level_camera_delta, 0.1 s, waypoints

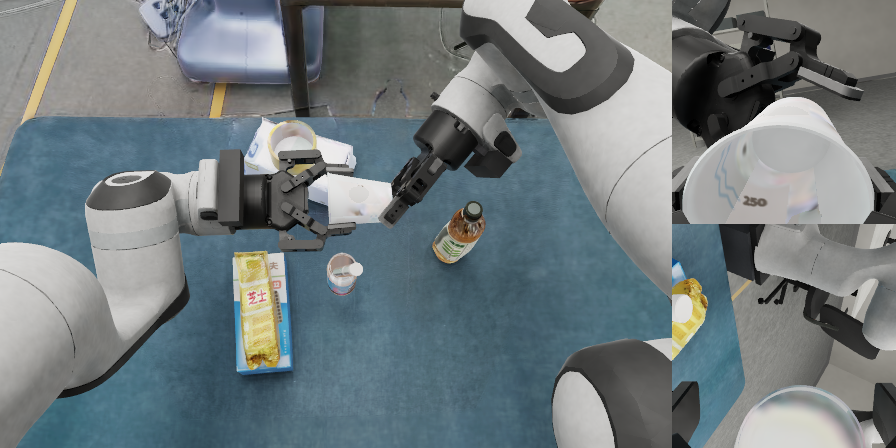R 65 563 246, -63 38 -68, 1 -87 -49, 85. L 16 551 267, 100 -1 3, 3 17 -99, 69. Camera 883, 0 92 39, 100 0 0

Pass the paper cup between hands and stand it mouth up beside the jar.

R553488522500499500501 L484504500500500500501
